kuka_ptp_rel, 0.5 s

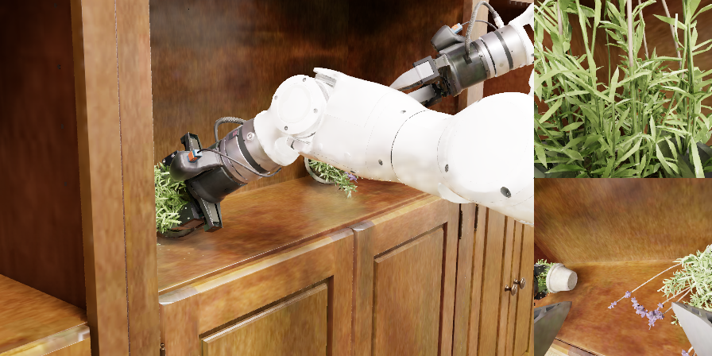R joints 69 -13 -100 -125 109 -11 -2, 474 -187 189, 77 49 -42, 34 -86 -37, 87. L joints 71 -72 -67 -86 -92 -19 45, 641 227 51, 84 18 -51, 54 -24 81, 48. Camera -91 884 284, 61 -76 -19, -78 -63 0

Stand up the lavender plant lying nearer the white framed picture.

L: PTP_REL {A1 -0.07, A2 -0.13, A3 -0.05, A4 0.06, A5 0.02, A6 -0.15, A7 0.02}
L: GRIP(0.0)
